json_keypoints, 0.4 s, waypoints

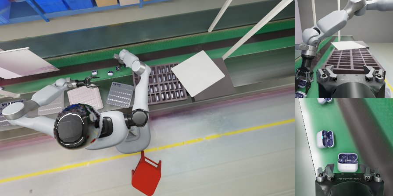R 658 -51 22, 14 40 -90, 94 -34 -1, 67. L 420 97 248, 0 -98 -19, -100 0 0, 80. Camera -56 -256 1221, 24 -5 -97, -19 -98 0
{"right": {"points": [640.7, -99.5, 130.8, 616.7, -36.5, 22.4, 698.5, -66.2, 22.0]}, "left": {"points": [420.0, 215.0, 270.8, 370.0, 97.1, 248.3, 469.8, 97.1, 248.0]}}

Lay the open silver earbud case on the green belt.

{"right": {"points": [630.6, -131.7, 200.9, 606.8, -68.5, 92.4, 689.4, -98.7, 92.3]}, "left": {"points": [420.2, 215.1, 270.8, 369.8, 97.3, 248.3, 470.3, 97.2, 248.0]}}
